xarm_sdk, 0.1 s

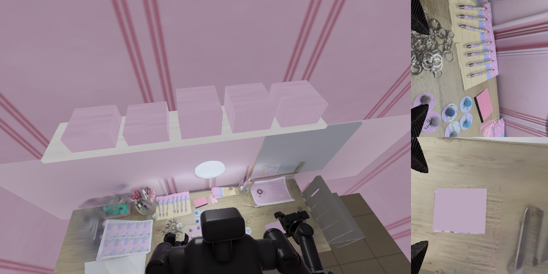R 225 -455 117, 10 2 -99, -97 -20 -10, 95. L 255 231 104, 79 -12 -60, -14 -99 1, 95. Camera -112 60 1488, 66 -4 -75, -8 -100 -1
right.set_servo_cartesian([224.8, -454.7, 116.9, -174.2, 0.1, -78.2])
right.set_gripper_position(850)
left.set_servo_cartesian([255.1, 231.3, 104.2, 179.2, -53.1, -7.4])
left.set_gripper_position(850)

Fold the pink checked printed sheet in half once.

finish()
